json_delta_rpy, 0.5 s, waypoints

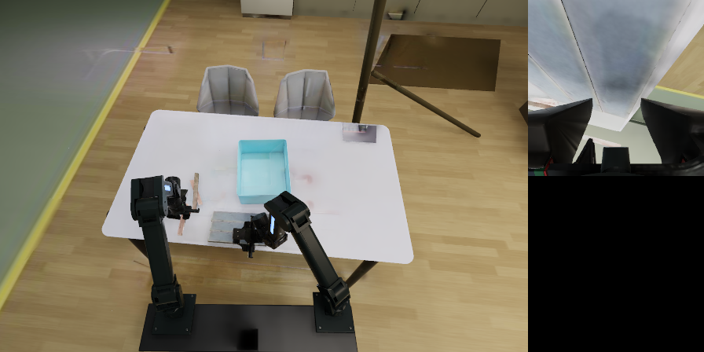R 297 71 31, 21 70 -68, -97 7 -23, 47. L 371 323 76, 0 1 -100, 7 100 1, 21. Camera -152 -27 1216, 54 -1 -84, -1 -100 0

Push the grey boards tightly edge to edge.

{"right": {"position": {"x": 19.5, "y": -40.2, "z": 30.0}, "rotation": {"roll": -0.3, "pitch": 2.8, "yaw": -12.2}, "grip": 0.39}, "left": {"position": {"x": -0.1, "y": -12.0, "z": 0.0}, "rotation": {"roll": 0.1, "pitch": -0.1, "yaw": -0.2}, "grip": 0.00}}
